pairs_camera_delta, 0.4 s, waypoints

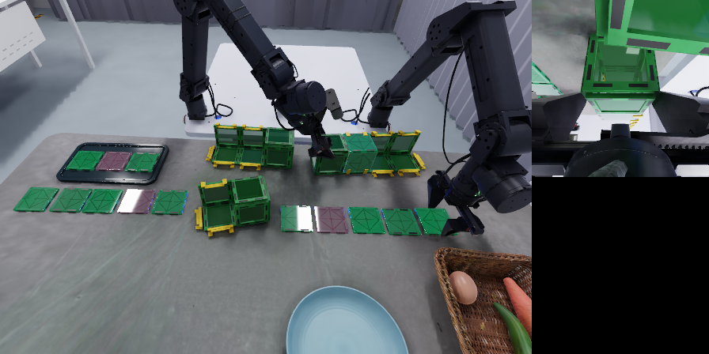R 163 -86 747, 66 49 58, -6 -72 69, 81. L 409 102 659, -3 69 72, 2 -72 70, 70. Camera 560, 1 -69 -73

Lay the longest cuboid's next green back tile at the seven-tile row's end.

R: position x=+0 y=+0 z=+0 rotation rx=-0.1 ry=+0.0 rz=+0.0 grip=-31 | L: position x=+3 y=+1 z=+4 rotation rx=+0.8 ry=+0.1 rz=-0.4 grip=-20
